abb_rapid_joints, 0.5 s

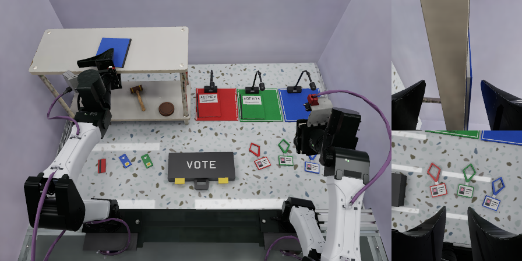R joints -10 43 61 -61 -13 -13, 199 -311 244, 74 10 -67, 14 -99 1, 29. L joints -4 74 56 14 -14 -90, 446 280 336, 98 17 -8, 8 -1 100, 80. Camera -176 -5 964, 49 2 -87, 0 -100 -2
T_ROB_R: MoveAbsJ [-9.8,43.4,61.2,-60.9,-13.5,-13.0], vmax, fine, tool0;
T_ROB_R: g_MoveTo 28.6;
T_ROB_L: MoveAbsJ [-4.2,74.1,55.5,14.1,-13.9,-89.8], vmax, fine, tool0;
T_ROB_L: g_MoveTo 79.8;

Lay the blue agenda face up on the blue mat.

T_ROB_R: g_MoveTo 29.5;
T_ROB_L: MoveAbsJ [-3.6,73.6,50.5,17.3,-13.8,-90.9], vmax, fine, tool0;
T_ROB_L: g_MoveTo 80.1;
